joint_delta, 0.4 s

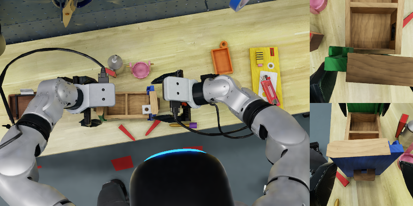R joints -56 -31 72 42 41 -17 42, 269 11 77, 6 85 -52, 100 -8 -1, 77. L joints -69 56 -83 27 -25 0 -51, 275 145 57, -2 -39 -92, -100 6 0, 77. Camera 103 32 1029, 17 -2 -99, -11 -99 0

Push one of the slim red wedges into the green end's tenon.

R574306522083522670264484 L500500500500500500500501
